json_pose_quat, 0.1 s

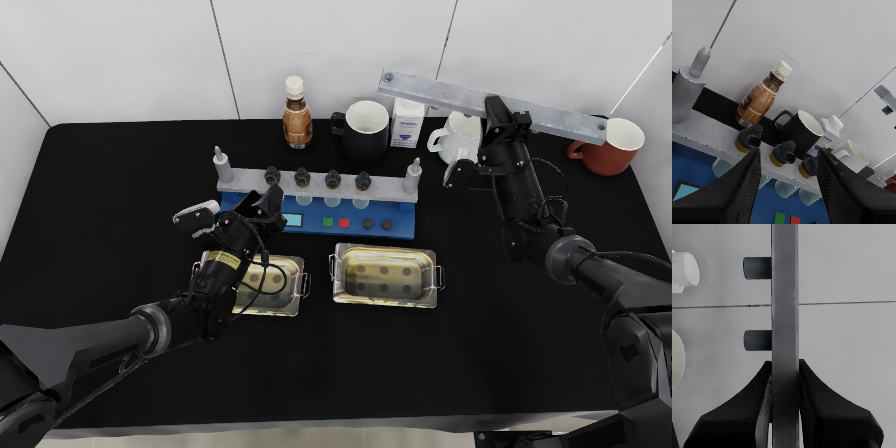R 475 -291 234, 100 5 9, -9 -1 100, 17. L 394 63 153, 92 -37 -15, -21 -76 61, 42. Camera -1 -10 755, 49 -5 -87, -7 -100 2
{"right": {"position": [0.475, -0.291, 0.234], "rotation": [0.507, 0.468, 0.488, 0.535], "gripper": 0.017}, "left": {"position": [0.394, 0.063, 0.153], "rotation": [0.327, 0.750, 0.108, 0.564], "gripper": 0.042}}

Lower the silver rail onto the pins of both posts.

{"right": {"position": [0.468, -0.258, 0.233], "rotation": [0.500, 0.455, 0.505, 0.537], "gripper": 0.000}, "left": {"position": [0.395, 0.071, 0.159], "rotation": [0.359, 0.738, 0.141, 0.553], "gripper": 0.044}}
